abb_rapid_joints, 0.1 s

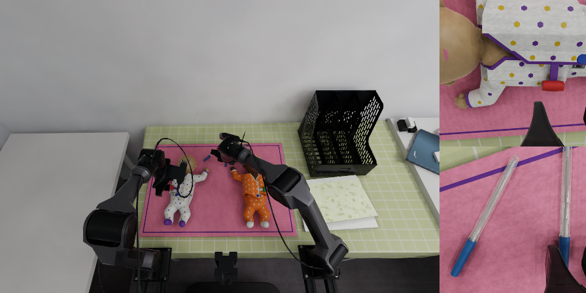R joints 42 135 -110 -13 58 66, 412 15 33, 28 0 -96, -30 -95 -8, 24. L joints -9 90 -56 -1 60 90, 269 256 106, 2 1 -100, -99 13 -2, 37. Camera -85 37 934, 53 1 -85, -2 -100 -2
T_ROB_R: MoveAbsJ [42.5,135.3,-109.9,-13.4,57.9,66.1], vmax, fine, tool0;
T_ROB_R: g_MoveTo 23.8;
T_ROB_L: MoveAbsJ [-9.1,90.1,-56.1,-1.1,60.1,89.7], vmax, fine, tool0;
T_ROB_L: g_MoveTo 36.9;

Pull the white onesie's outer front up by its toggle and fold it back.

T_ROB_R: MoveAbsJ [42.5,134.0,-112.1,-12.6,60.4,64.8], vmax, fine, tool0;
T_ROB_R: g_MoveTo 23.6;
T_ROB_L: g_MoveTo 37.6;
